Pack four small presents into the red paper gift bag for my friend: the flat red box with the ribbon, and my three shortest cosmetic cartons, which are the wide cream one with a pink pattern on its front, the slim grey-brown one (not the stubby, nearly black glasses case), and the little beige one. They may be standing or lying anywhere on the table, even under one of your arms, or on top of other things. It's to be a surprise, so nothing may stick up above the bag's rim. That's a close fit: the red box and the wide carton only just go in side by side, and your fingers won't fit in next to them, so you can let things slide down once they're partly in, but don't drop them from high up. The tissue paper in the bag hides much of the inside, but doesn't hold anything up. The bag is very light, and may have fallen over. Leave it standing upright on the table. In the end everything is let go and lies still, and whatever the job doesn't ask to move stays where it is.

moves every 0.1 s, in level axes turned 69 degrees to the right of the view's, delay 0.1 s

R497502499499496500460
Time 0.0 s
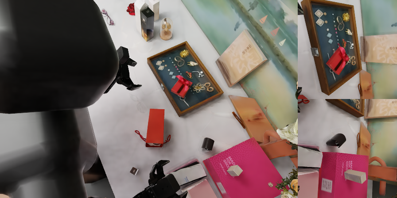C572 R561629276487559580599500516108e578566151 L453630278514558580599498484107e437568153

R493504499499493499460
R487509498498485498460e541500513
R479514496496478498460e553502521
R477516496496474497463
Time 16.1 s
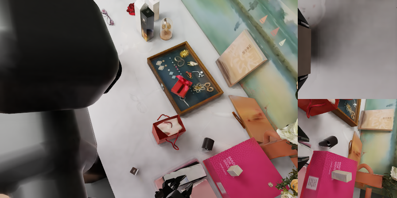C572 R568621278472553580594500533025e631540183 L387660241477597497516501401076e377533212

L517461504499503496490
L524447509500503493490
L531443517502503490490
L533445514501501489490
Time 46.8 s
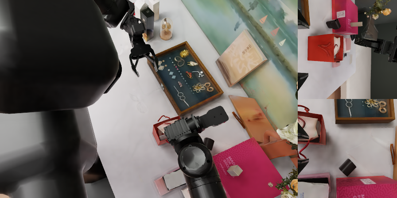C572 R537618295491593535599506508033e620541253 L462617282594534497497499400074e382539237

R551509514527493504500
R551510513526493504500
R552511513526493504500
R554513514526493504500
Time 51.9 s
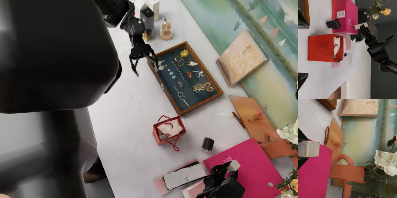C572 R566623317471552580595504532019e633542231 L462617282594534497497499400074e382539237

R445490472474506496500
R444491472475506496500e484513532
R444492473475506496500e476520539
R444495471474507497500
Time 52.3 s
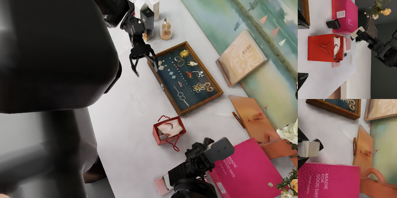C572 R546622304486583554598506516019e627544242 L462617282594534497497499400074e382539237

R445496472474507497500
R448498474474507496500
R450500475475507496500
R458501480480505497500
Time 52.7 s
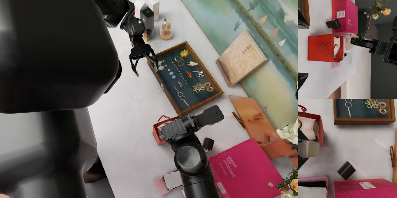C572 R525622290496598518600503502019e611552259 L462617282594534497497499400074e382539237

R466502484484504497500
R479502490489504498500
R485501494493502499500e484490516
R494501498497501499500e493487512
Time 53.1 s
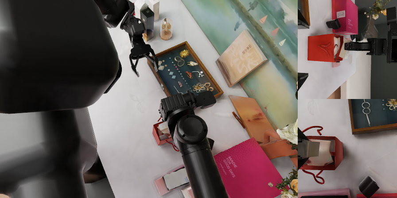C572 R515623284499600499600501497019e599555266 L462617282594534497497499400074e382539237

R500499503
hold
hold
hold
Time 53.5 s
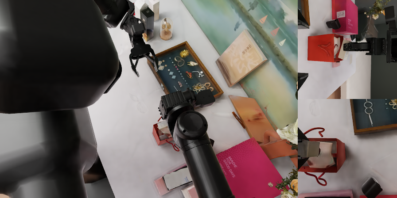C572 R515623284500600499600500497019e598553268 L462617282594534497497499400074e382539237

R500507501
R499512500
R500511499
R499510498e497488508
R499509499e496485510
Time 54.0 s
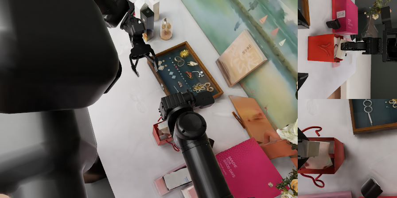C572 R514627284499600499600501497019e597553269 L462617282594534497497499400074e382539237

R502507502
R501507501
R500507500
R500507499e496491506
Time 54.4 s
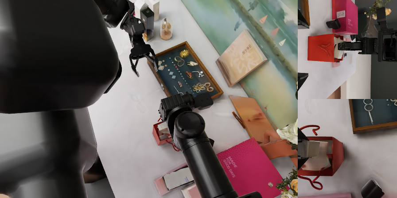C572 R515630285500600500600500497019e596550271 L462617282594534497497499400074e382539237

R500507498e496490507
R501503501
hold
hold
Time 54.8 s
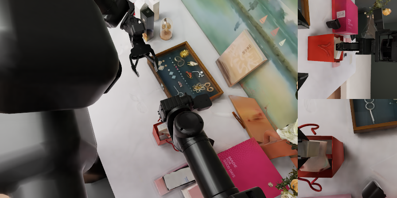C572 R515632284500600500600500497019e595548272 L462617282594534497497499400074e382539237

hold
R500500500500500500514
R500500500500500500514
R500500500500500500510
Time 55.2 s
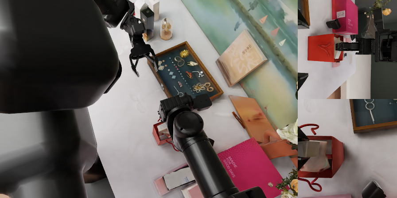C572 R515632285500600500600500497030e595548272 L462617282594534497497499400074e382539237

hold
hold
hold
hold
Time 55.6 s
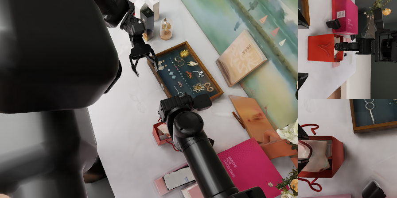C572 R515632285500600500600500497032e596547272 L462617282594534497497499400074e382539237

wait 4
R500493500
R500486500
R502470501
R504458502
R526468502e528472493
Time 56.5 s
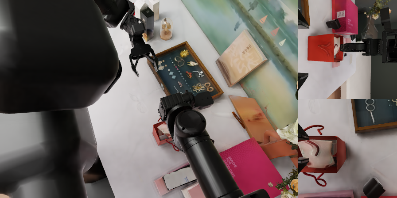C572 R516621284501600499600499497032e601543271 L462617282594534497497499400074e382539237

R549483500e544472480
R565495498
R564499496
R565501496
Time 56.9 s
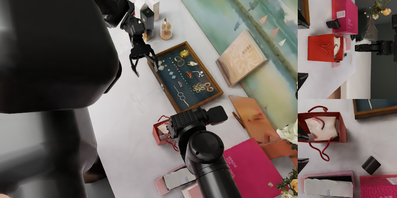C572 R538617283500600499600500498032e616534261 L462617282594534497497499400074e382539237

R565501496
R563501497
R561502497
R551501498
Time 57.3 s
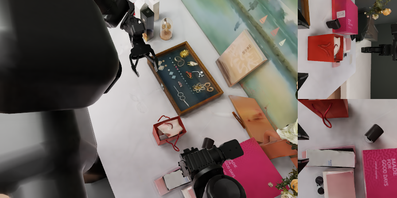C572 R564618281499600499600501498032e630529245 L462617282594534497497499400074e382539237

R542501498
R527500499
R519500500
R508500500
